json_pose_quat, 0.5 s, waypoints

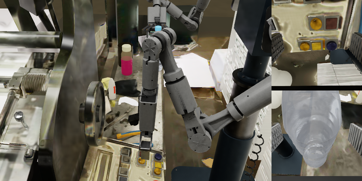R 349 -260 152, -2 81 -58, 100 3 0, 81. L 382 425 108, 1 0 -100, -6 -100 -1, 81. Camera 381 1021 699, 5 -84 -55, -100 -6 0
{"right": {"position": [0.349, -0.260, 0.152], "rotation": [0.328, -0.621, -0.637, -0.318], "gripper": 0.081}, "left": {"position": [0.382, 0.425, 0.108], "rotation": [0.003, -1.000, 0.030, -0.006], "gripper": 0.081}}

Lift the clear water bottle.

{"right": {"position": [0.348, -0.254, 0.148], "rotation": [0.327, -0.622, -0.638, -0.316], "gripper": 0.047}, "left": {"position": [0.382, 0.425, 0.109]}}
